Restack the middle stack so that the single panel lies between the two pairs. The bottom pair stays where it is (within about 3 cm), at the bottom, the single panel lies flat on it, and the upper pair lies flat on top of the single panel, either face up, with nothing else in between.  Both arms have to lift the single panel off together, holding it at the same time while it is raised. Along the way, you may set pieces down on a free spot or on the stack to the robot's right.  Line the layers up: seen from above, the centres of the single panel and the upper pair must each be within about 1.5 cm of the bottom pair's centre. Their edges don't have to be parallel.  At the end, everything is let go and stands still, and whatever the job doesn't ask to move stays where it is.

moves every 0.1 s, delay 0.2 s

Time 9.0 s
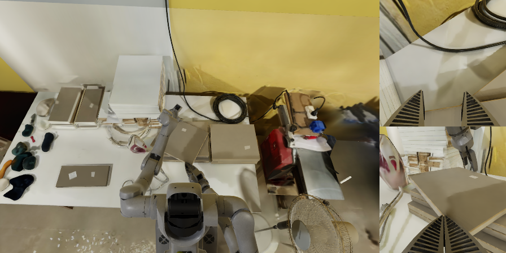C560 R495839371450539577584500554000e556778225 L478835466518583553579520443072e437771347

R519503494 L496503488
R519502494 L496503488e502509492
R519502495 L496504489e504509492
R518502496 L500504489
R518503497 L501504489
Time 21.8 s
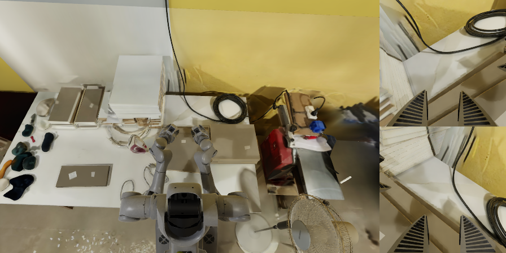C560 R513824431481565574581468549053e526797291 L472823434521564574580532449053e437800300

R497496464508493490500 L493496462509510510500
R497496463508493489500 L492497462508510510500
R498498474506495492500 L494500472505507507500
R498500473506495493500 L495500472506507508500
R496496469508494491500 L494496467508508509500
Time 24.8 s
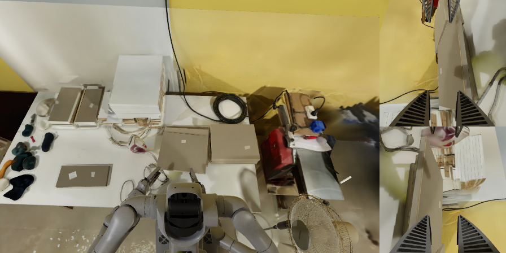C560 R504824352468519593497402519049e581765222 L452822354552525582491597476049e387743226

R503515496504499499500 L499513497503501500500
R501517499505500501500 L501515500504501499500
R500517501505500501500 L499516502504500499500
R499511502504500501500 L500510503503500499500
R500509502504500501500 L499508503503500499500
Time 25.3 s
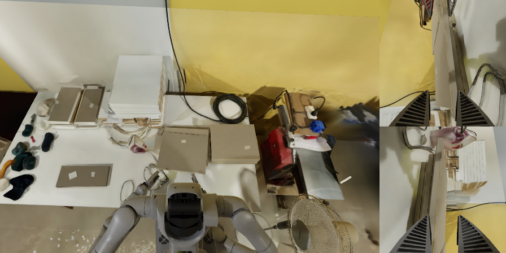C560 R507833348466513593494401512049e581767223 L450830351554521581489598482049e387748228

R500508501504501502500 L500508502503500499500
R499508501503501502500 L500508501503500499500
R499507502 L499506502
R500506502502500501500 L499506502502500499500
R499505501503500502500 L500506501
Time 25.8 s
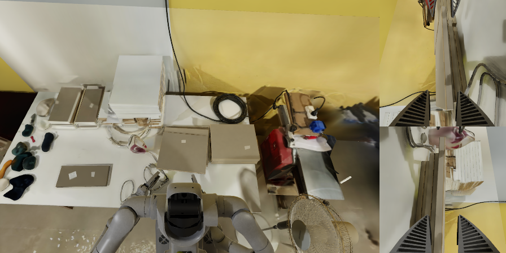C560 R507837349466507594496400506049e576772225 L450833351555516582492599486049e387754230

R499506500502500502500 L500507501502500499500
R499505501 L501505500
R499502501 L501503500
hold
hold
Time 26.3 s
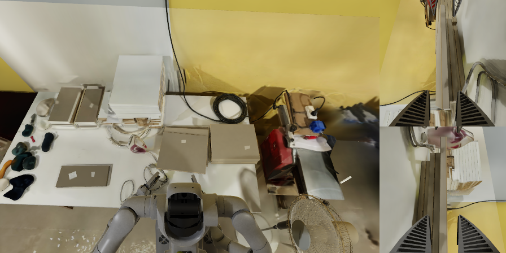C560 R507839349466503594498400503049e574775227 L450836352555513583494599489049e388757232

hold
R495500509 L504502508
R491500519501501500500 L506504516500502500500
R487499528501502500500 L508504524
R485499532 L511504528501503500500
R486498532501502500500 L511504528501503500500
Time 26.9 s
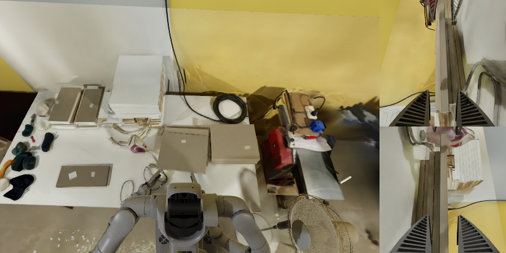C560 R505840354467503594499400503049e572778229 L452837356556513582494599489049e388760235

R487498531501503500500 L509504528
R490498524 L507502521501502500500
R493497518 L505501515
R497499509501501499460 L502501508500501500460
R499499503501500499460 L501500503500500500460
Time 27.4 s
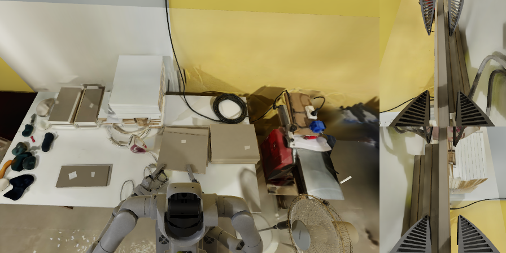C560 R499839367470503595500400503049e565785234 L457839367559512580493599490049e388768242

R500500500500500499469 L500501500500500500470
R500499500500500499472 L501500500500500500475
R500499500500500499472 L501500500500500500475
R500499500501500500472 L501500500500500500475
R500493500503500499490 L501494499502500500490
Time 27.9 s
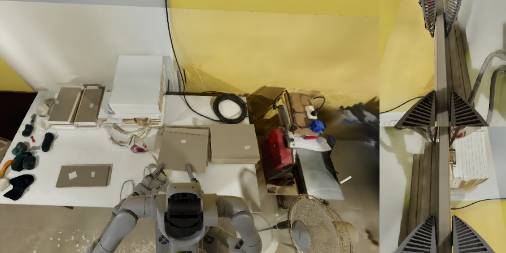C560 R498839369470503595499400503029e564786235 L457839368559511580493599491025e388769244

R500487500504500499490 L501488500504500500490
R500483500505500499490 L500485500505500500490
R500479500506500500490 L500483500505501499490
R504473500506500500490 L505477500504500499490
R509467500504500500490 L510471500503500500490
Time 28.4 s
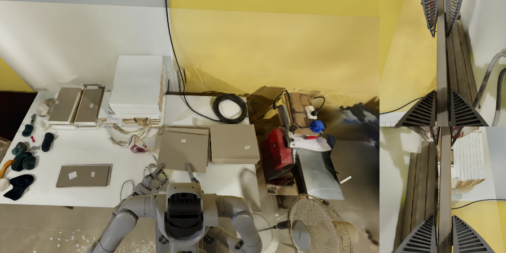C560 R498836368471500596498400499029e565785234 L457836368559508581494600495024e388768243

R517469500503500500490 L518473500
R522473500 L523477499
R528484500 L529487500501500500490
R532492501 L533495501
R534495502502500500490 L535498503501501500490
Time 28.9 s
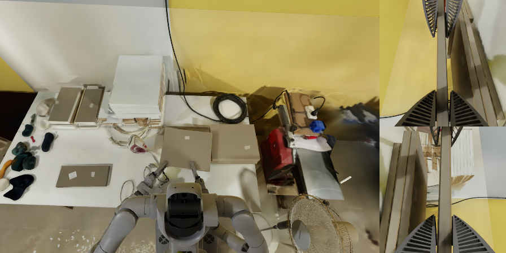C560 R506825369471496596498400495029e572781232 L465824368559505581494600498024e389766239

R535493502 L535497506
R528493501 L528497506
R527493501502500500490e512491499 L528496506501501500490
R531493502e512491499 L532497507
R534494502501501501490 L534497507
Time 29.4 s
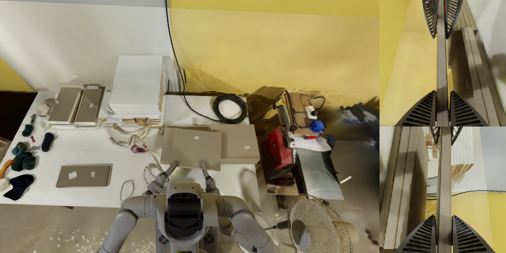C560 R523825369472496596497400495028e582776232 L482825368560505580494600498024e395773238

R533495502 L534497507
R533494502 L534497507501501500490
R534494502 L535497508e514516510
R522495501 L523498506
R521496501501500500490 L522498506
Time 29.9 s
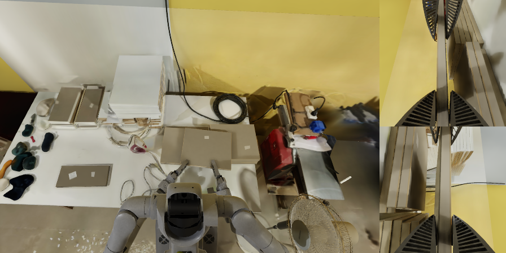C560 R541825370474496596498400495028e589771232 L500824370561505579494600498024e403780240

R529496502e505494498 L529499506500501500490
R534495502501501500490e505493498 L535498507
R523496500 L523498506
R523496501 L523498506
R530494503 L531498506
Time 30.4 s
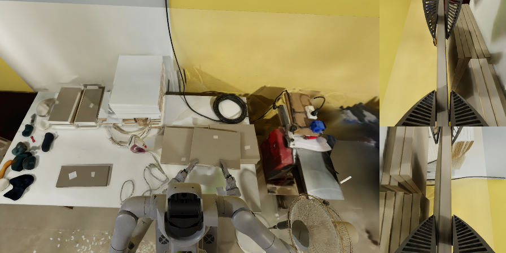C560 R556825371475497597497400496028e594767233 L515824372563505578494600498024e410787244

R534495503e503496500 L535498507500501500490
R534496502501501501490e499498498 L534498507
R535496501 L535499507
R528495501 L528499506
R527494502 L527498505
